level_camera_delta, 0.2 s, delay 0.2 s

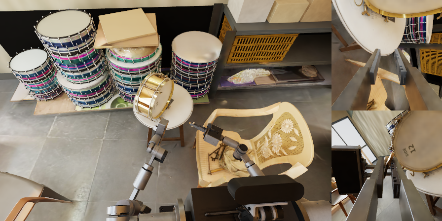R 168 966 591, -87 -2 49, 41 53 74, 8. L 7 1044 635, 26 56 78, 30 -82 49, 20. Camera 1328, 1 81 58, 100 -1 0

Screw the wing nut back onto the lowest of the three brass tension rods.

R500500500500500500492 L477495511502500498499
